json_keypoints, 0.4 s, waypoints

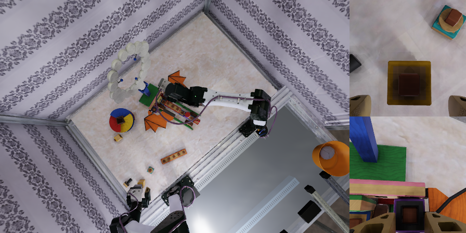R 472 -16 130, 67 16 -73, 36 -92 13, 23. L 150 451 56, 40 -32 -86, -62 -79 0, 65. Camera 259 98 950, 9 -6 -99, -65 -76 -1
{"right": {"points": [391.2, -35.0, 216.7, 463.8, 3.6, 126.8, 479.4, -36.1, 132.6]}, "left": {"points": [101.1, 489.3, 159.1, 123.3, 417.7, 56.2, 175.7, 484.7, 55.9]}}

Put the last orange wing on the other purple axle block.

{"right": {"points": [391.8, -33.5, 222.5, 470.3, -4.0, 136.1, 477.5, -22.5, 138.6]}, "left": {"points": [101.4, 489.5, 159.1, 123.2, 417.5, 56.3, 176.0, 485.1, 55.9]}}
